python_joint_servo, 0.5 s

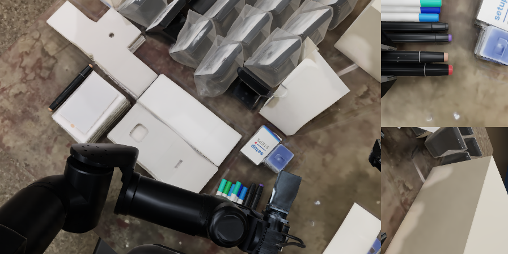R joints 11 -9 -15 -116 8 47 36, 457 -334 200, 78 20 -59, 25 -97 0, 107. L joints -28 4 -89 -83 111 7 73, 199 -150 63, 9 -12 -99, -5 -99 12, 32. Camera 189 33 1093, 16 6 -99, 34 -94 0
right.servo_j([0.190, -0.165, -0.268, -2.018, 0.146, 0.817, 0.622])
right.gripper.move(0.107)
left.servo_j([-0.493, 0.062, -1.552, -1.442, 1.944, 0.126, 1.271])
left.gripper.move(0.032)

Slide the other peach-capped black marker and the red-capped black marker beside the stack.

left.servo_j([-0.549, 0.258, -1.564, -1.638, 1.934, 0.204, 1.299])
left.gripper.move(0.000)
